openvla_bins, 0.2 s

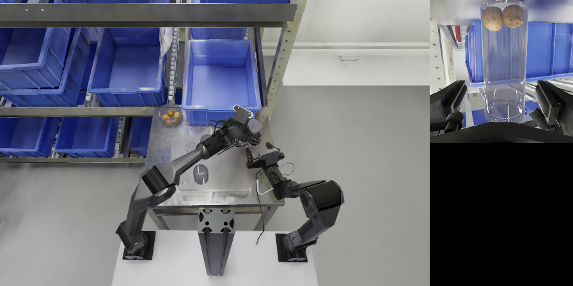R 186 23 1054, -30 -69 66, -95 25 -18, 78. L 131 -55 999, 45 -17 88, -81 -49 32, 78. Camera 1004, 0 -55 -84

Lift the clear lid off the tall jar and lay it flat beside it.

128 128 128 128 128 128 254 128 127 128 128 128 128 254
